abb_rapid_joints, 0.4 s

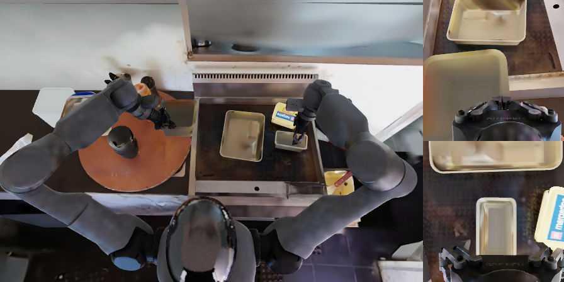R joints -98 -59 40 89 61 -15 -64, 470 -364 201, 0 1 -100, 98 -17 0, 94. L joints 97 50 -54 -96 -75 10 60, 466 149 263, 7 -49 -87, -100 3 -9, 2. Camera -24 -28 1182, 43 3 -90, 2 -100 -2
T_ROB_R: MoveAbsJ [-98.1,-58.8,39.6,88.7,61.2,-14.9,-64.0], vmax, fine, tool0;
T_ROB_R: g_MoveTo 93.8;
T_ROB_L: MoveAbsJ [97.0,49.8,-54.0,-96.3,-75.0,10.0,59.6], vmax, fine, tool0;
T_ROB_L: g_MoveTo 2.5;

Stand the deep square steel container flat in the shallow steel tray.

T_ROB_R: g_MoveTo 93.2;
T_ROB_L: MoveAbsJ [96.3,50.7,-55.5,-95.3,-76.0,10.6,60.3], vmax, fine, tool0;
T_ROB_L: g_MoveTo 0.0;
